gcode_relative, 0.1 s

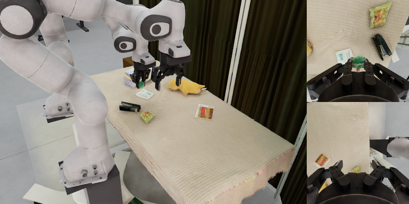R 328 -256 298, -2 1 -100, -100 2 2, 85. L 383 132 111, -1 2 -100, -97 -24 0, 29. Camera -134 -1005 777, 40 75 -53, 88 -47 0

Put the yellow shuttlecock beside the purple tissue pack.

T2 G91 G1 X-10.9 Y21.9 Z-4.9 A0.0 B0.0 C0.8 S0.0
